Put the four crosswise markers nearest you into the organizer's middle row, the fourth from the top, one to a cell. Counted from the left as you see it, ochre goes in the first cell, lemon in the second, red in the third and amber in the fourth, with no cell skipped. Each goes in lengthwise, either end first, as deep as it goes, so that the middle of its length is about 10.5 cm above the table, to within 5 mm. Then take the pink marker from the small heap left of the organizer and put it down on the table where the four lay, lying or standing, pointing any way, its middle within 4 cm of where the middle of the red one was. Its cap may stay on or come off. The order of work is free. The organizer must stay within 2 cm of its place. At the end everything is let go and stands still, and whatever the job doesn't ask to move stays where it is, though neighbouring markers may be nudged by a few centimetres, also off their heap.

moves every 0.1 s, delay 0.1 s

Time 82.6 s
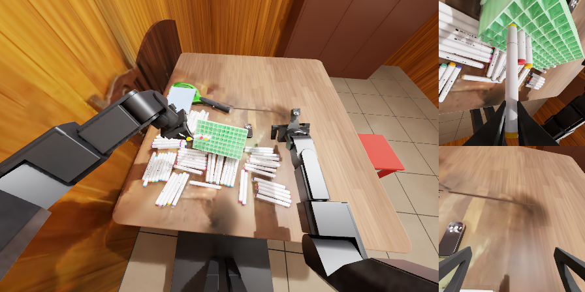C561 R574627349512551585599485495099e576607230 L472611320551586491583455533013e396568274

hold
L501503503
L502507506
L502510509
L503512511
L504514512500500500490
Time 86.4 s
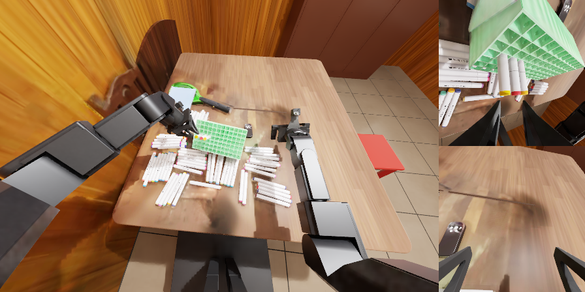C561 R574627349512551585599485495099e576607230 L475618328553584494584448515027e399569276

L492511481510514498500
L492512482510514498500
L492513480509515498500
L492513481510515499500
L491514482510514499500
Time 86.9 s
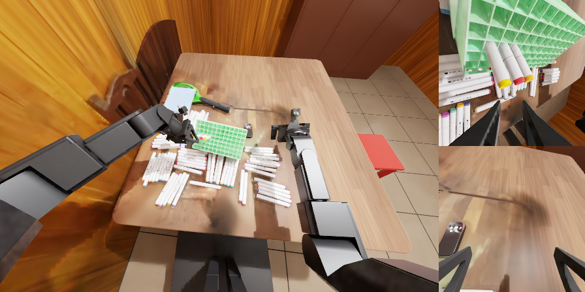C561 R574627349512551585599485495099e576607230 L475622322558582497580443479027e393569269

L492513481509514498500
L491515481509514499500
L489515482509514499500
L489515482509514499500
L487518484509513500500e493500487
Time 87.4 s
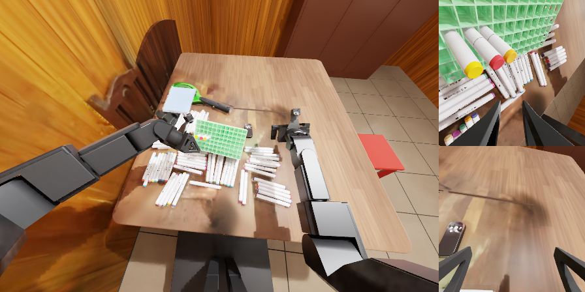C561 R574627349512551585599485495099e576607230 L477626314563578497563447444027e390569265

L487518484509513500500e494501488
L489517485508512498500
L488514488509512499500
L486517487510512500500
L487517483509513499500
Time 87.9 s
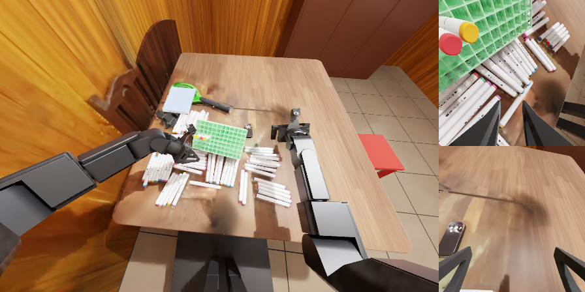C561 R574627349512551585599485495099e576607230 L477631307567574496541459418027e389570262

L487518483508513500500
L487517485508513500500
L488516485509513499500
L489516485509513499500
L490515483508513499500
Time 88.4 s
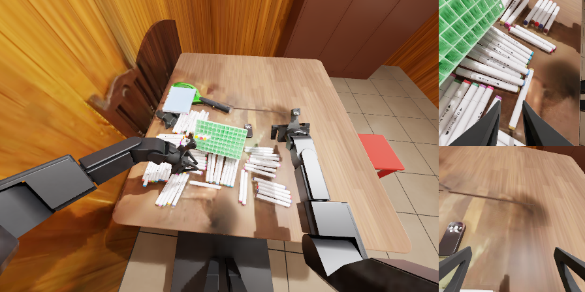C561 R574627349512551585599485495099e576607230 L476637300569572493514477404027e389570262

L491514484508513498500
L493514484508513498500
L494515484508512499500
L495516485507511498500
L496517485506510498500
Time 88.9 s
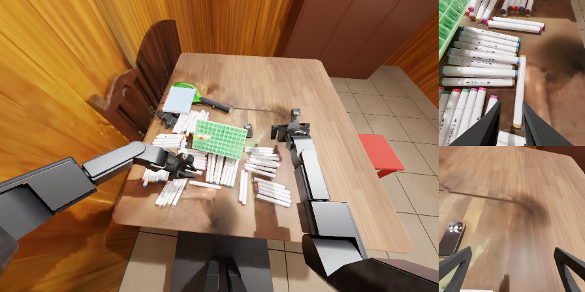C561 R574627349512551585599485495099e576607230 L474643294570571490488498401027e389571261

L495512489502505500500
L497511492
L498511496
L498514496
L498513495499500500500
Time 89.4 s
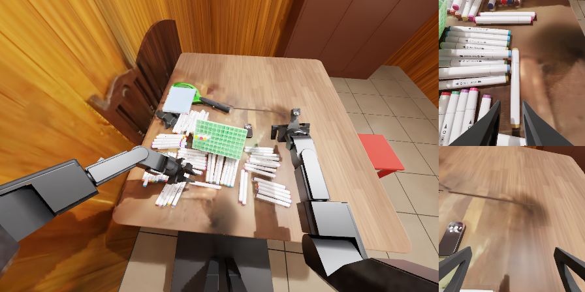C561 R574627349512551585599485495099e576607230 L473648293570571488483500401027e390572261

L498512495
L498511495
L498511496499500501500
L499509496
L498506496
